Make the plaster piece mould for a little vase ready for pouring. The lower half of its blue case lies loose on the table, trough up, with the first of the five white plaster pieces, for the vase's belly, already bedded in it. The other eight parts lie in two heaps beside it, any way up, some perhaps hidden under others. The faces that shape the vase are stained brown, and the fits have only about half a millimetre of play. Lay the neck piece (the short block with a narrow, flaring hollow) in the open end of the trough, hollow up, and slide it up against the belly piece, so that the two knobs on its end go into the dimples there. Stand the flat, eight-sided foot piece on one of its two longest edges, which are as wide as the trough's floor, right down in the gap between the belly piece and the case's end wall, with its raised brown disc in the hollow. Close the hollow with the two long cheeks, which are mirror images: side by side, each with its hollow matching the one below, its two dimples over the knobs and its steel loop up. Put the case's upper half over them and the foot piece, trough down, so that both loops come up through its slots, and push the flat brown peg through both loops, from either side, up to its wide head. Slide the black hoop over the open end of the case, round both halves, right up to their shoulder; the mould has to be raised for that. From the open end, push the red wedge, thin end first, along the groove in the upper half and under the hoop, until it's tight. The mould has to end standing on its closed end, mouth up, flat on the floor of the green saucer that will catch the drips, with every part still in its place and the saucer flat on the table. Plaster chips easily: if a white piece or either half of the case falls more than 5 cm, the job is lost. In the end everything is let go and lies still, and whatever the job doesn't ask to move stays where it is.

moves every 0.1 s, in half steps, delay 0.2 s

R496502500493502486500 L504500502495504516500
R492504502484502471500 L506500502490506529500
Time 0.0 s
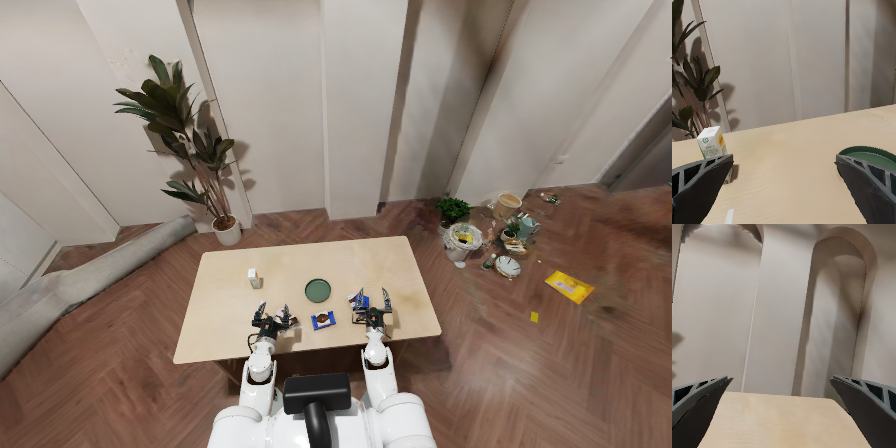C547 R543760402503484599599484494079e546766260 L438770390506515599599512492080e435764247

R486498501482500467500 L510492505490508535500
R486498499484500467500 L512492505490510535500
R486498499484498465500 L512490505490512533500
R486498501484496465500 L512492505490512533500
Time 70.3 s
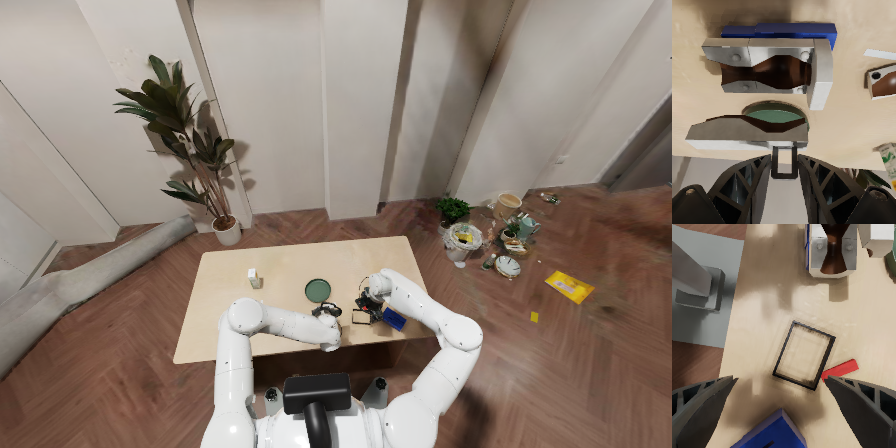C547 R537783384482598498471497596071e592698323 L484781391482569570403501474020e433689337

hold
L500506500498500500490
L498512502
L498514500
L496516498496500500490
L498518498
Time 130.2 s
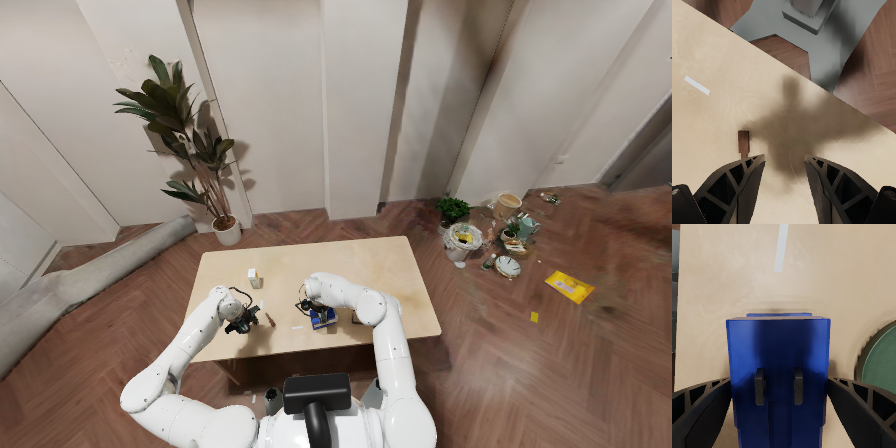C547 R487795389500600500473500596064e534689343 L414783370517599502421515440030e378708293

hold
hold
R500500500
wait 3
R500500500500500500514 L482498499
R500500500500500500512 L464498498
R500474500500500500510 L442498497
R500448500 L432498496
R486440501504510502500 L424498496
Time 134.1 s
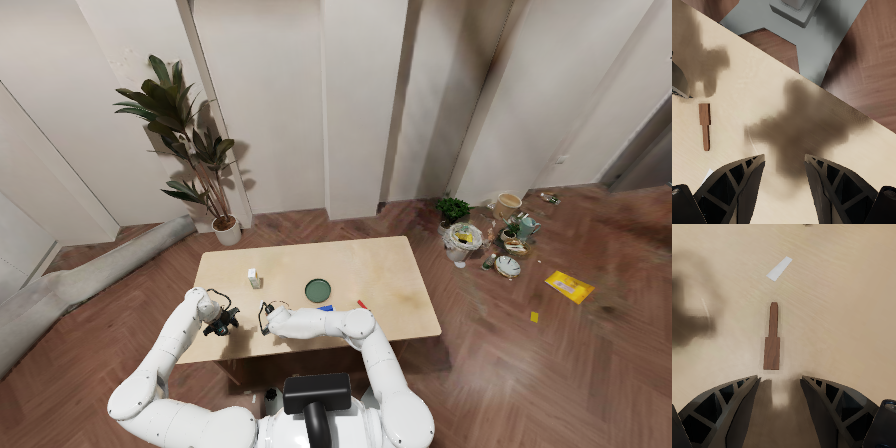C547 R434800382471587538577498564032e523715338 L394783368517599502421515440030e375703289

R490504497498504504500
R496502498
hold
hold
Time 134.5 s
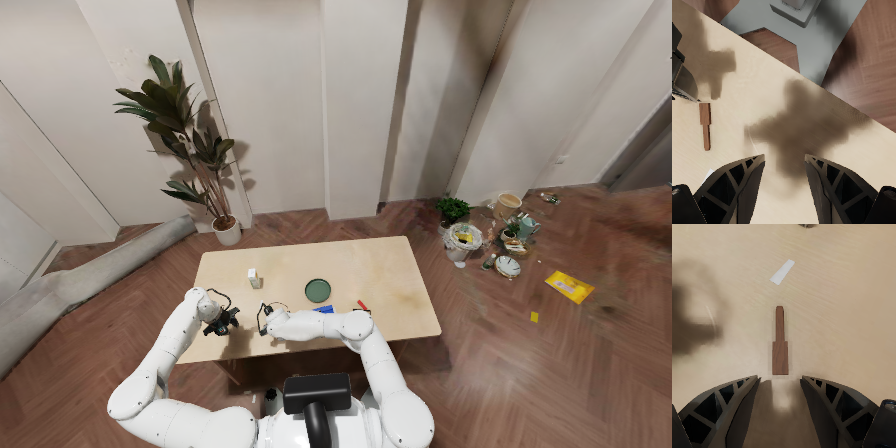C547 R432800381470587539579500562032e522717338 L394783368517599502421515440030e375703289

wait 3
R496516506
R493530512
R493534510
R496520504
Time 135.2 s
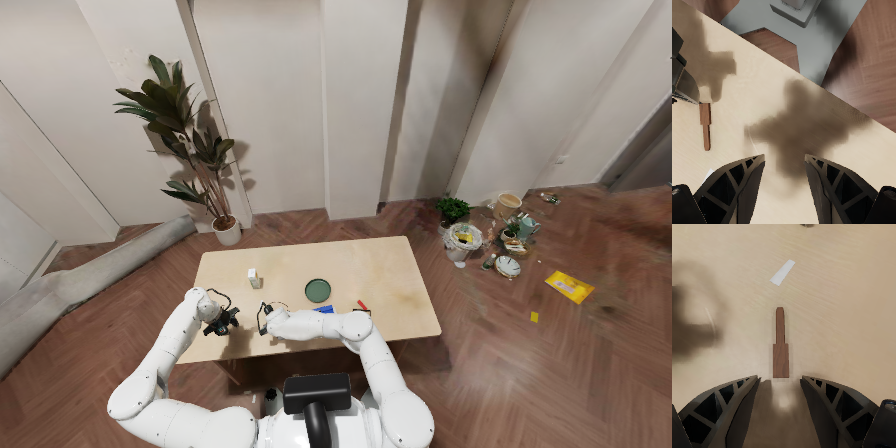C547 R431803383469587539579501561032e520718337 L394783368517599502421515440030e375703289

R496516504
R496516506
R496518506
R496516504
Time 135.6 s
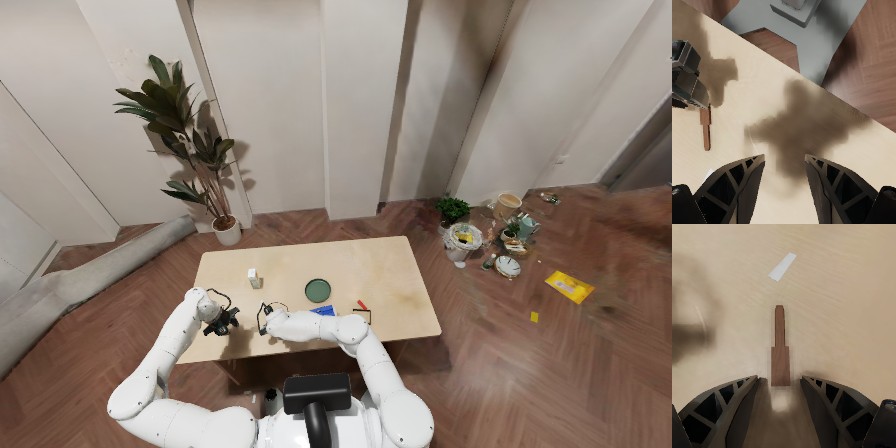C547 R430807384469587539579501561032e517720335 L394783368517599502421515440030e375703289

R498510502
R498510502e496516492
R496512504e493518490
R494514502
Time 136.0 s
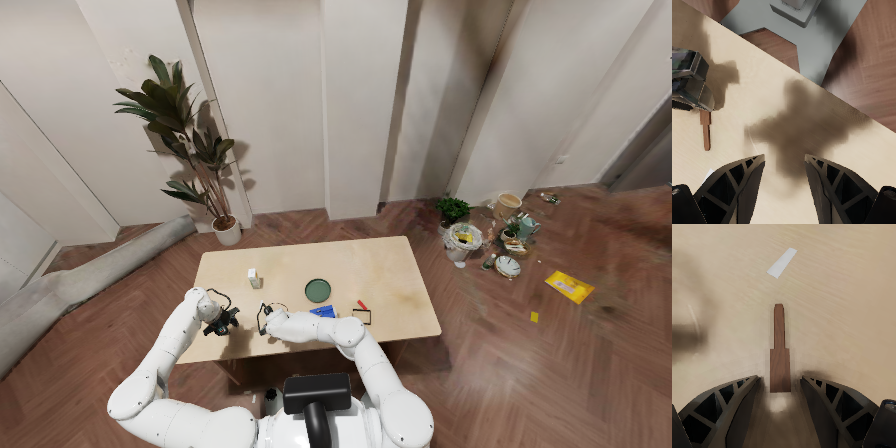C547 R430808385470587539579500562032e515721334 L394783368517599502421515440030e375703289

R496508500
hold
hold
hold
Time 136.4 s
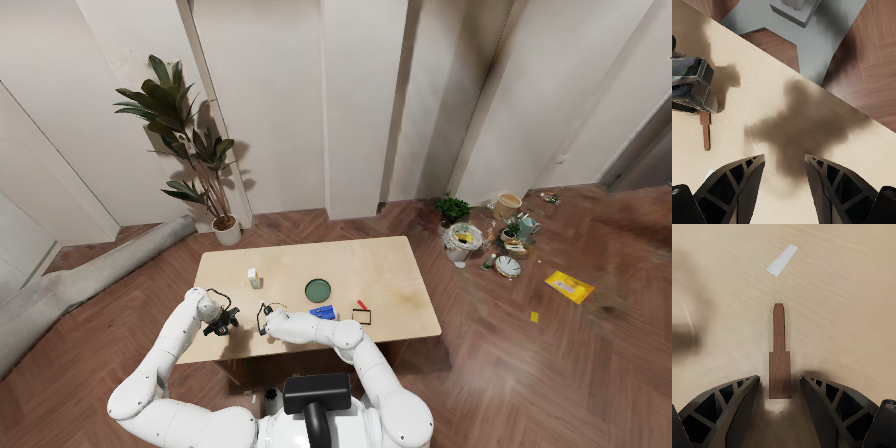C547 R429810385469587538579501561032e514723333 L394783368517599502421515440030e375703289

hold
R500500500502500500469
R500500500502500500469
R500500500500500500482
R502500500500500500486
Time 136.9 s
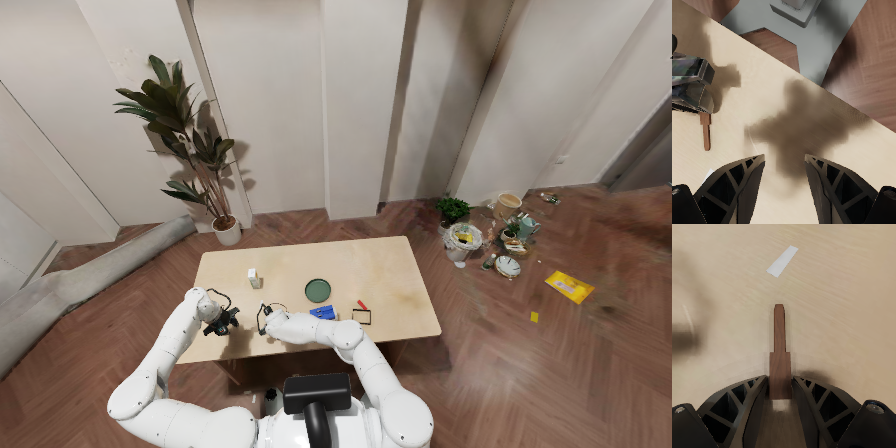C547 R429810385469587539579500561016e514723333 L394783368517599502421515440030e375703289

R502500500500500500486
R502500500500500500486
hold
hold
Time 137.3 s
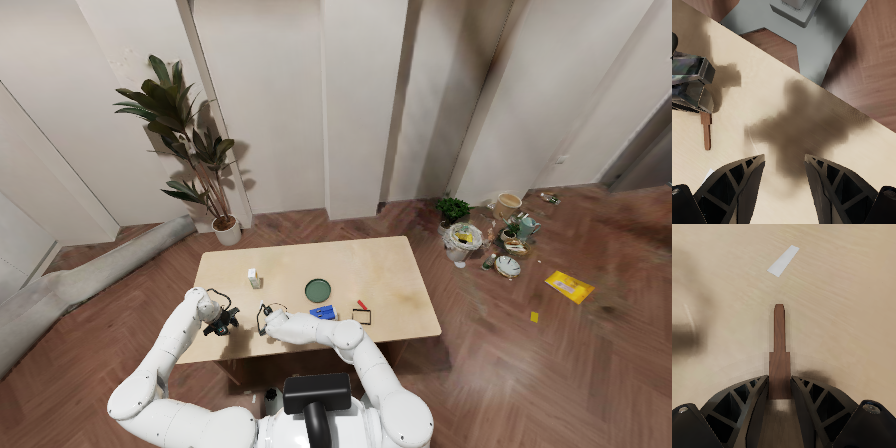C547 R429810385469587539579501561016e515723333 L394783368517599502421515440030e375703289

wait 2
R512482497500502500490
R525462491500504498490
R541456488500508500490
R555462483500510502490
R561470482500510502490
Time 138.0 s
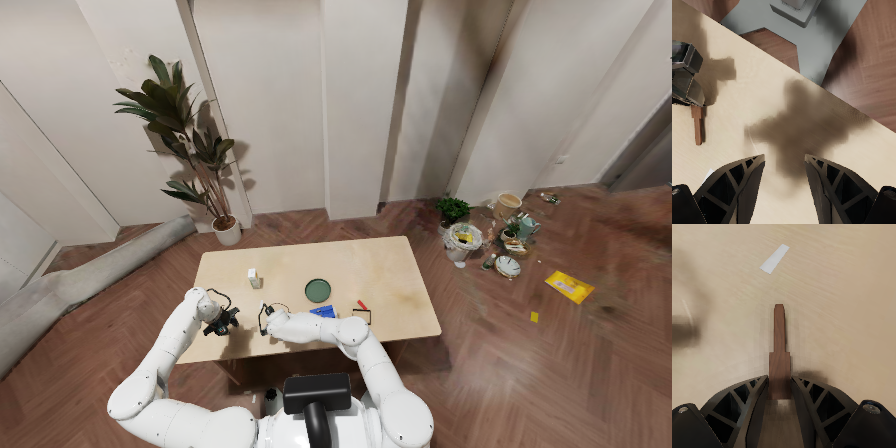C547 R434805383472587540581499559016e522722336 L394783368517599502421515440030e375703289

R559470481500510502490e574508510
R559470479500512502490e572510504
R562474476498512502490
R562474476498510502490
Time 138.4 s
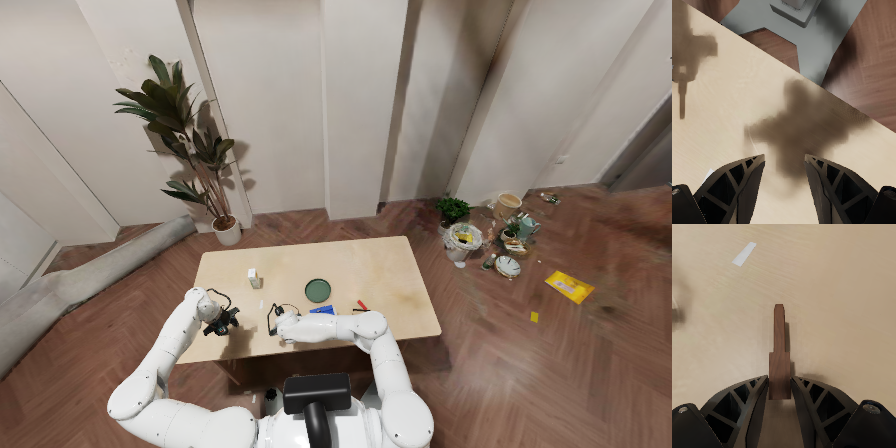C547 R447799379475587543586499552016e536721339 L394783368517599502421515440030e375703289

R561470480500512502490
R561468482500512502490
R561468480500510502490
R563468480502512500490
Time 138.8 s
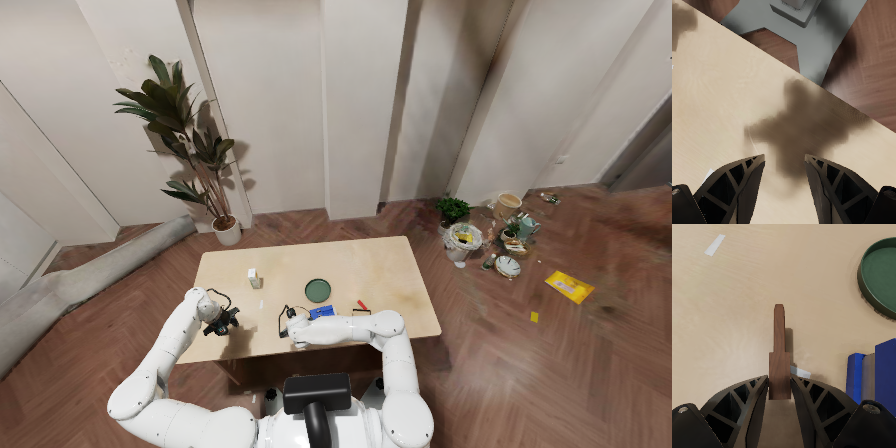C547 R460794374479587544589500545016e549721339 L394783368517599502421515440030e375703289

R561470480502512500490e559498487
R559472479500510502490e559498485
R561476478500512502490
R557480479500510502490
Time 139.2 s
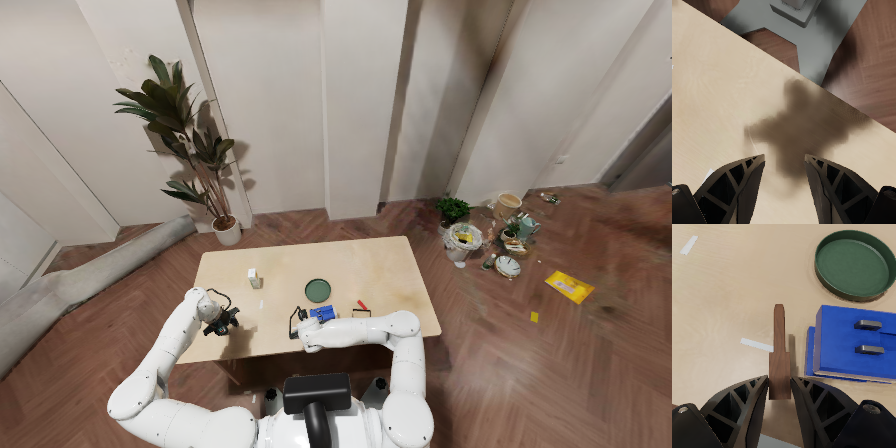C547 R473789370482587546593499538016e560719337 L394783368517599502421515440030e375703289

R537486486500506502490
R533496492500506502490
R529502490500506502490e522482495
R527506490502506500490e518480497
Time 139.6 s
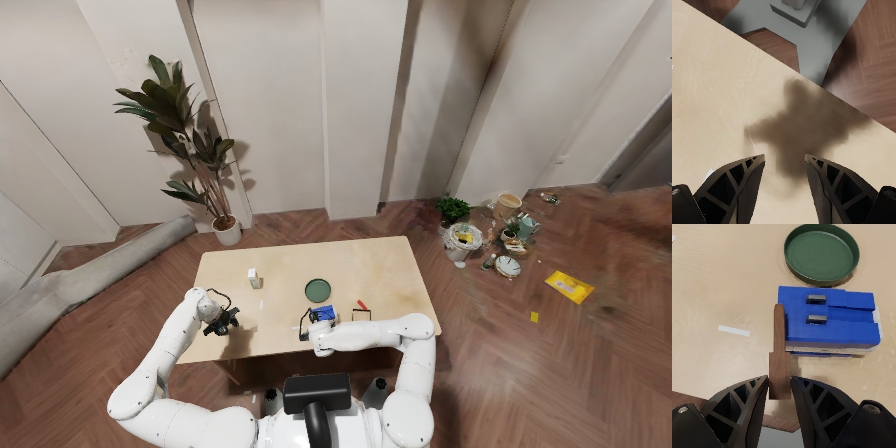C547 R482786367484587547595500532016e568718335 L394783368517599502421515440030e375703289

R520504493
R516502495502502500490
R514502497
R512504497500504502490
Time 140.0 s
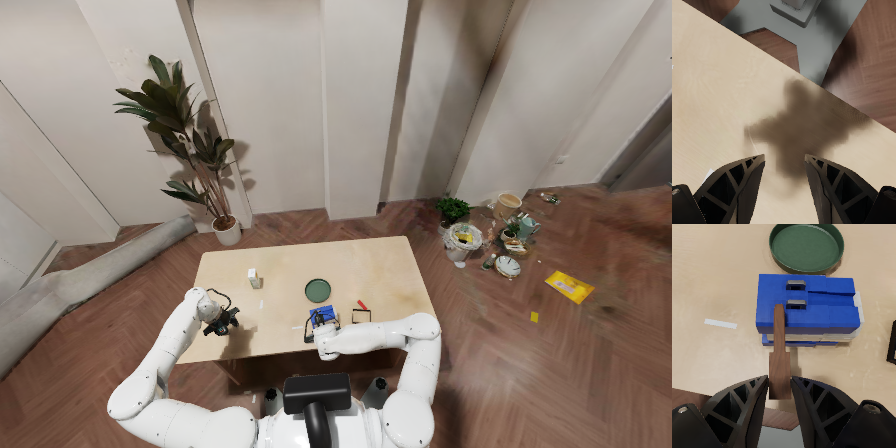C547 R487787365486587548596499529016e572716334 L394783368517599502421515440030e375703289

R512504495e508484500
R512504493e506480502
R508500498
hold
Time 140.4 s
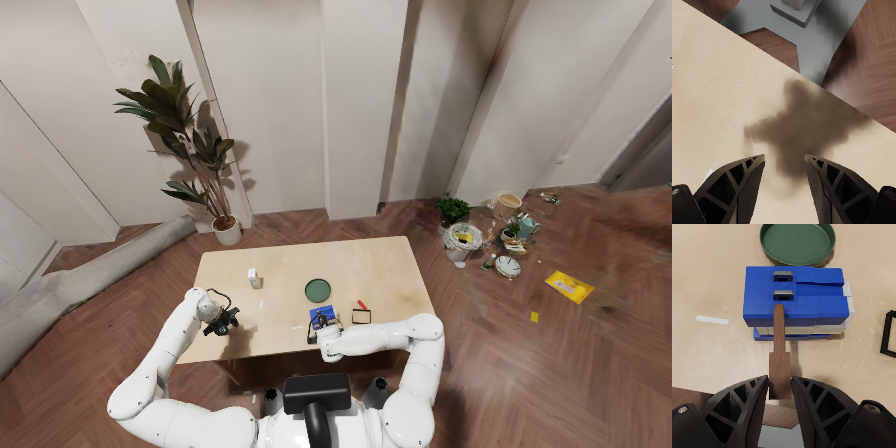C547 R490789364487587548596500527016e574715333 L394783368517599502421515440030e375703289

hold
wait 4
R500502504
R498504508
R499506510498502500490
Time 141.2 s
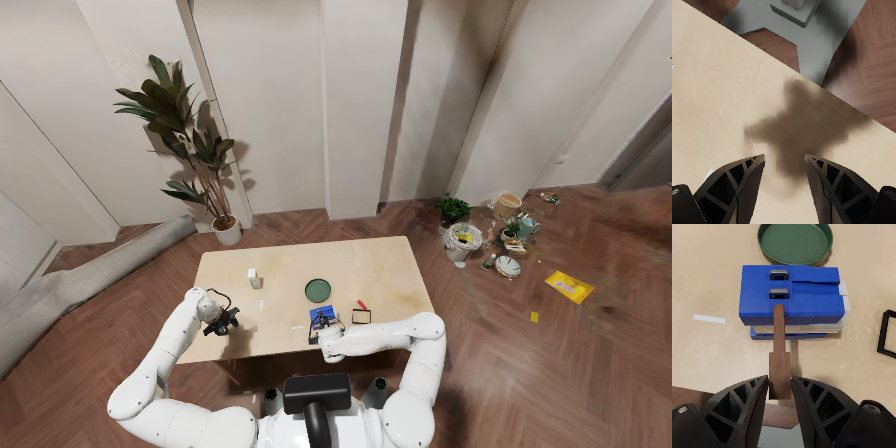C547 R490788364486587548596500528016e574714333 L394783368517599502421515440030e375703289

R497506510
R498502506
Re498490504
R498500504e496488506
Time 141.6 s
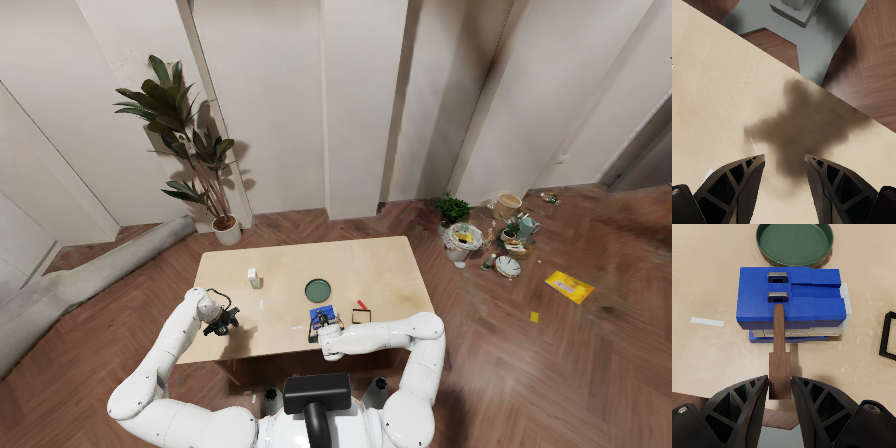C547 R490789366486587548596500527016e574713334 L394783368517599502421515440030e375703289

R499500510
R499500514
R497502512
R497500512
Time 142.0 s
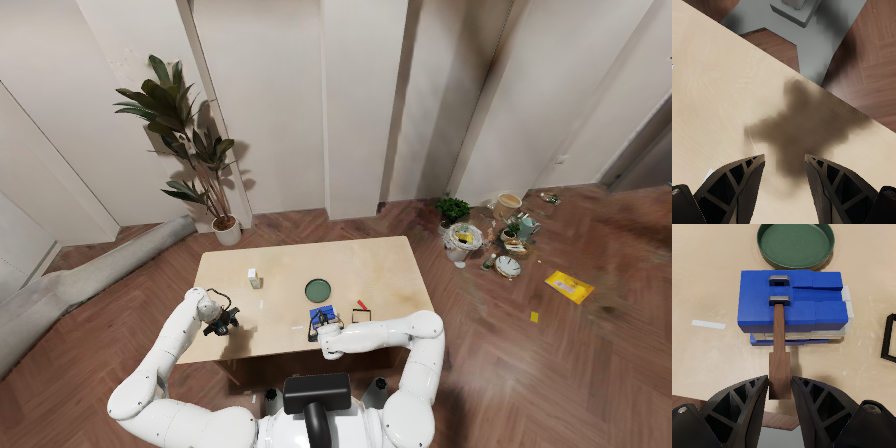C547 R490789367486587548596500527016e573712334 L394783368517599502421515440030e375703289

R495498512
R495498512
R495498512
R498498508e496488506
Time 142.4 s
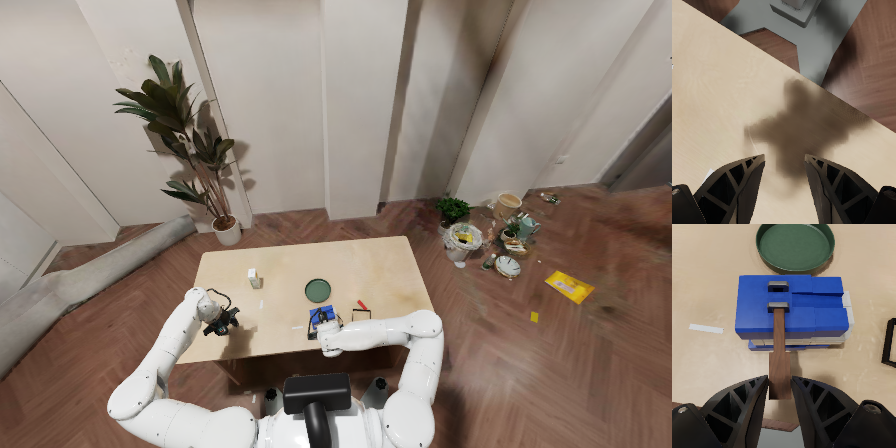C547 R489790369486587548596500527016e572712335 L394783368517599502421515440030e375703289

R500498504e498488504
hold
hold
hold
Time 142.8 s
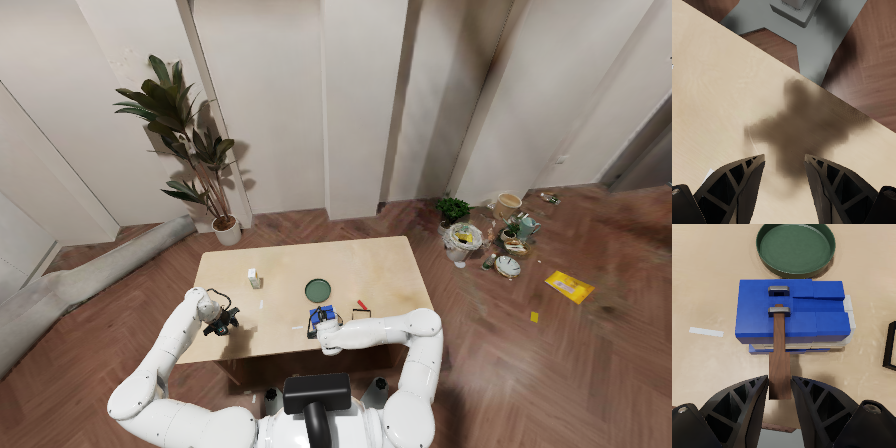C547 R489789370486587547596500527016e572711335 L394783368517599502421515440030e375703289

hold
R498500506
R497500512
R497500514
R497500514
R497500512502500500490
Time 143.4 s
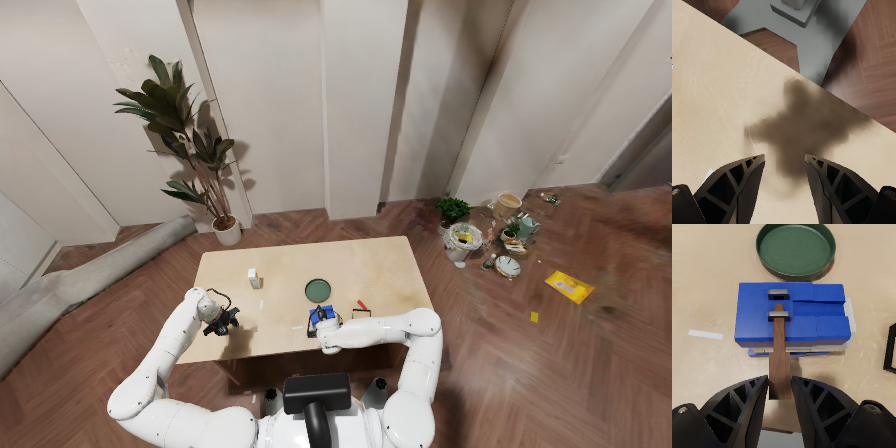C547 R488790372486587547596500527016e571711336 L394783368517599502421515440030e375703289

R497500512
R497500512
R497500514
R497500514
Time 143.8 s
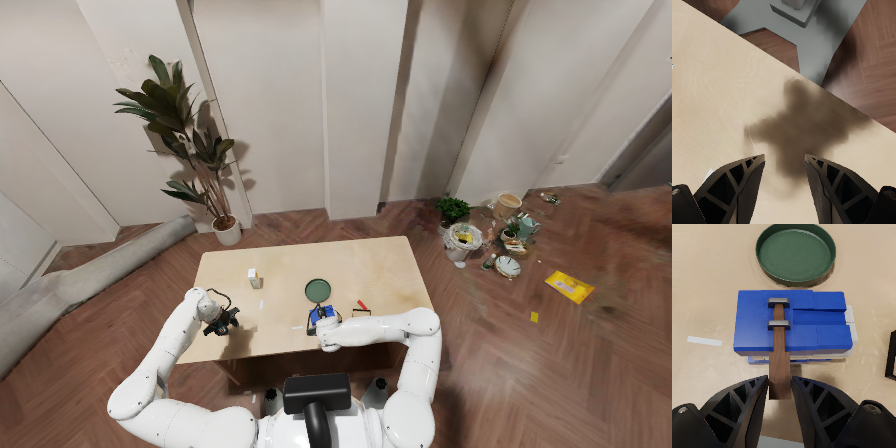C547 R488790374486587548596500527016e570711336 L394783368517599502421515440030e375703289

R495500516
R495500516
R497500516
R497500510502500500490
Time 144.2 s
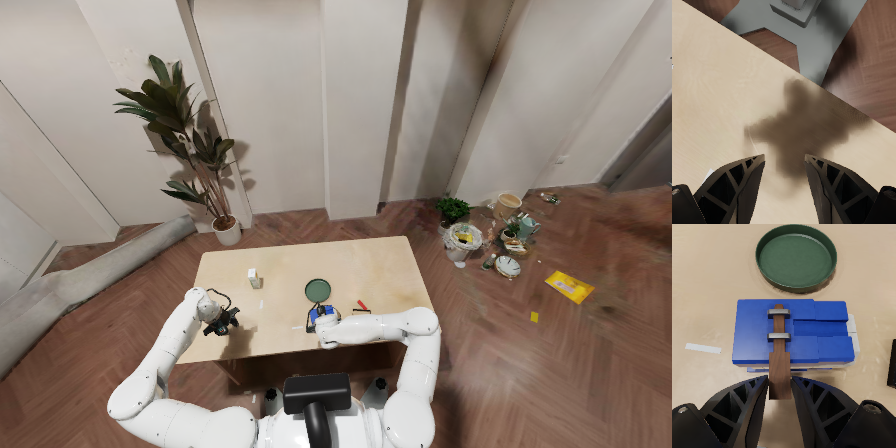C547 R487790377486586548596500527016e570710337 L394783368517599502421515440030e375703289

R497500510
R497500512
R498500508
R500500504
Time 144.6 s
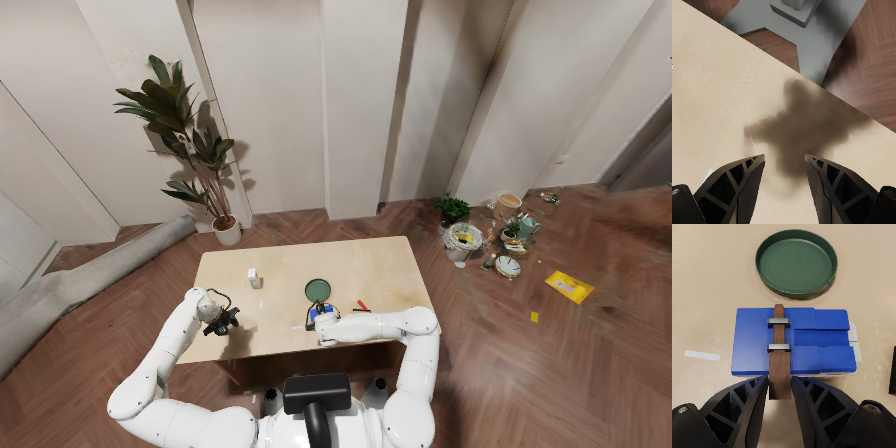C547 R486790378486586549596500527016e569710337 L394783368517599502421515440030e375703289

hold
hold
R500500502500500500514
R500500502500500500512
R500500502500500500509
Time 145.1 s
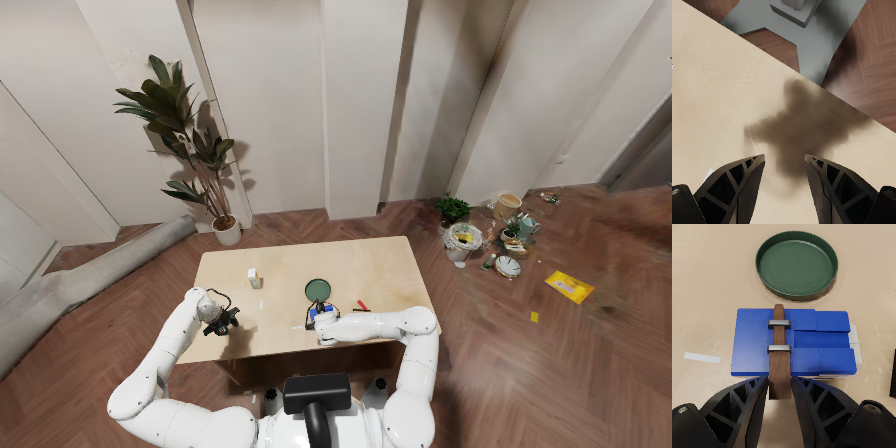C547 R486790379486586549596500527018e569710337 L394783368517599502421515440030e375703289

hold
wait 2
R505476486
R512452473500498498500
R527462484495484490540
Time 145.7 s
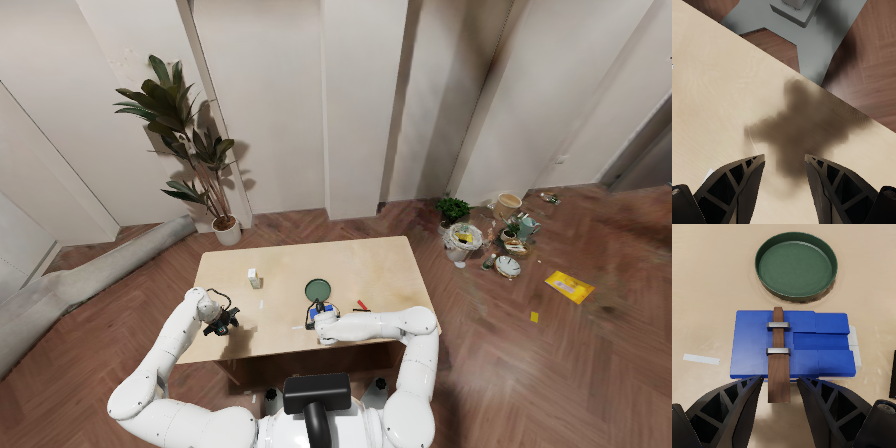C547 R487789378486586549596500527027e570709337 L394783368517599502421515440030e375703289

R542484502491472483540
R553504521491472481539
R553514525491472479520
R553518525491470479508
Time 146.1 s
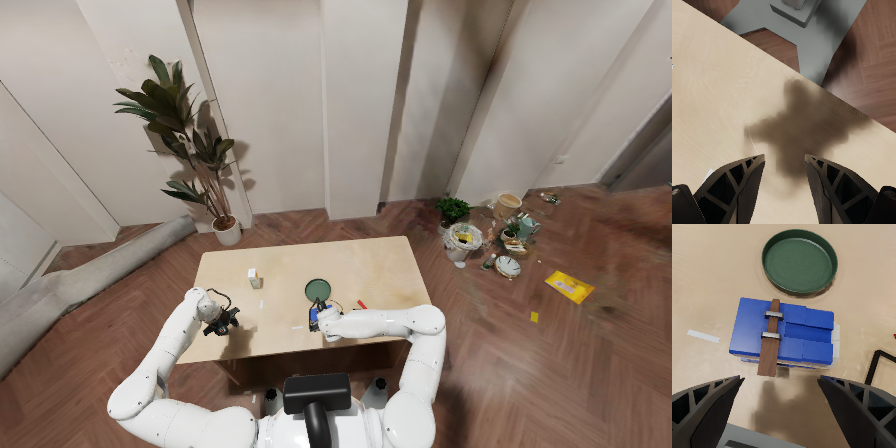C547 R493784377487590541590493544071e574704336 L394783368517599502421515440030e375703289

R551516525489468481500
R553518525489470483500
R552518527489470483500
R553520523489468485500
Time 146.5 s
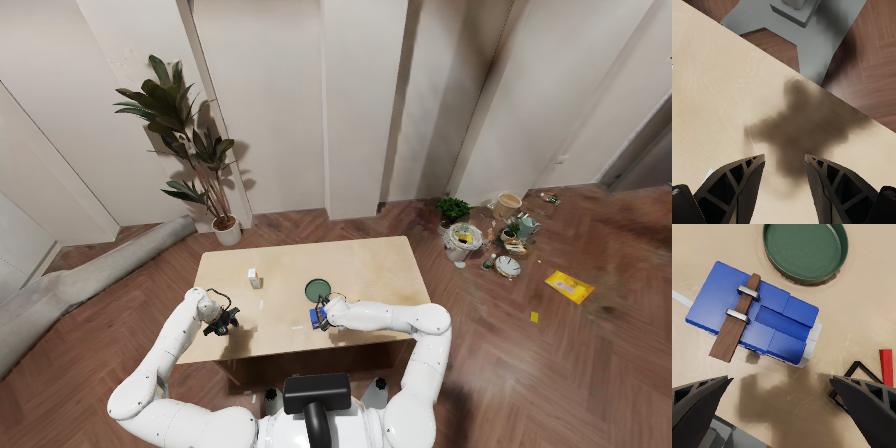C547 R502788381490594532575486565079e576701335 L394783368517599502421515440030e375703289

R551518525489468485500
R551520523487470485500e488462507
R549518523489468487500e477448513
R552512529491466487500
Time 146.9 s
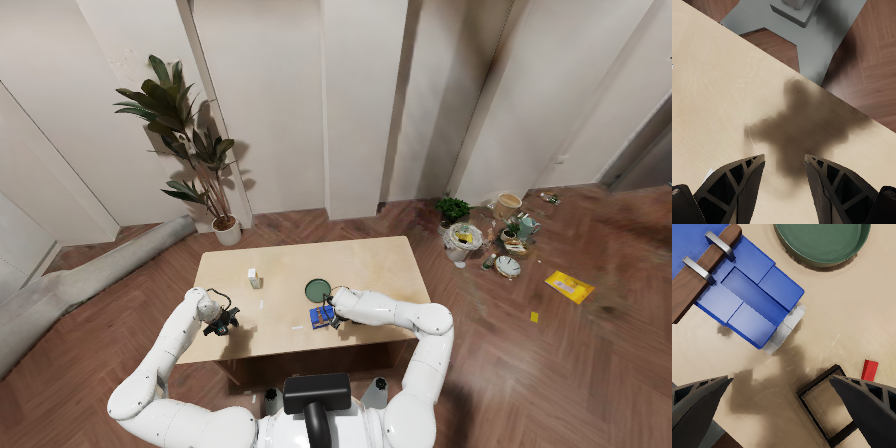C547 R512793385493598519552488584079e575697335 L394783368517599502421515440030e375703289

R552512529489466487500
R547512527489470489500
R539510522492474492500e463464512
R533508518494478494500e467472510
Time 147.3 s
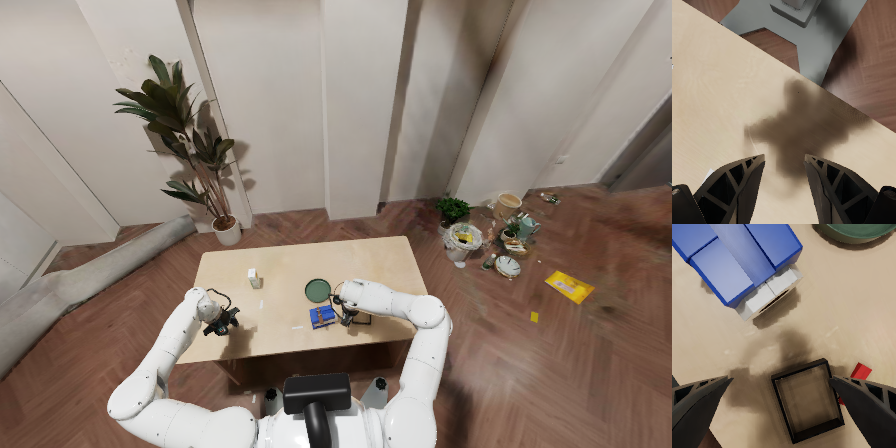C547 R520796389496599510532492594079e570690337 L394783368517599502421515440030e375703289

R523502513496488496500
R517502511498492496500
R516506507496488498500
R516506507496488498500
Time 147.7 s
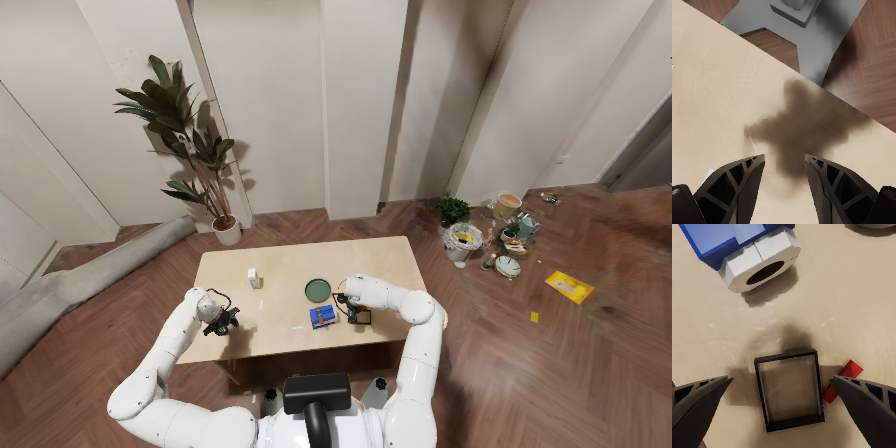C547 R525797391498600506521495598079e566687339 L394783368517599502421515440030e375703289

R517506509496490498500
R516506507496490498500
R516506507496492498500
R512506505496492498500
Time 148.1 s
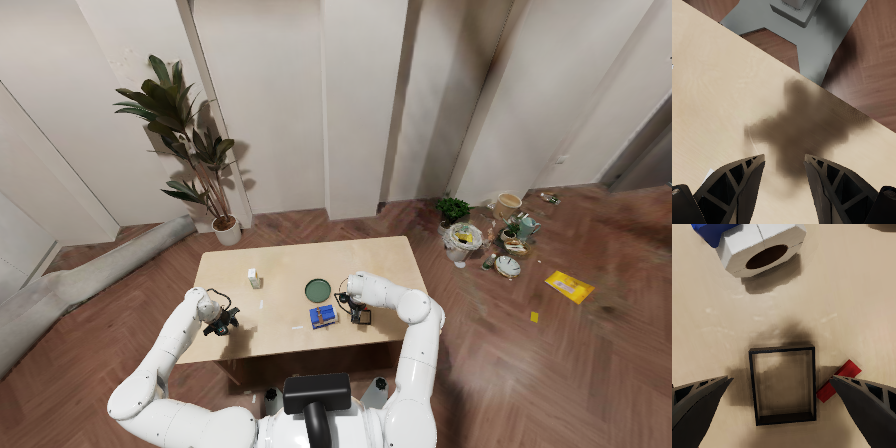C547 R528798393498600503513497599079e564687340 L394783368517599502421515440030e375703289

R508504502
R504502500
hold
hold
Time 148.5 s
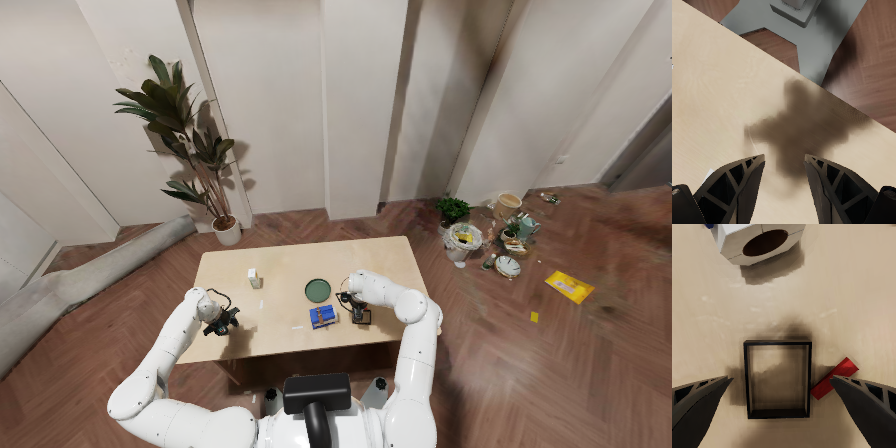C547 R529799393499600501509499600079e562688340 L394783368517599502421515440030e375703289

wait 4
R502520498
R502534498498502500500
R502538494
R500522496
R498518498
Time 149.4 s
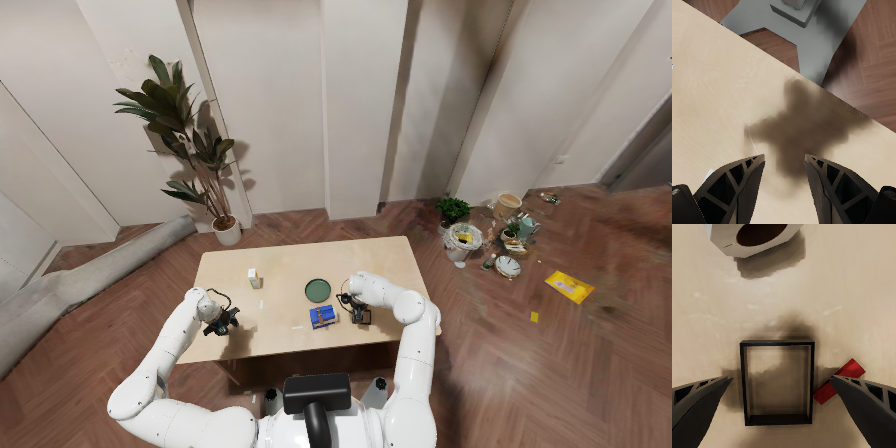C547 R530804393499600500510500600079e562690341 L394783368517599502421515440030e375703289

R498518500
R498520498
R498518498
R498512500
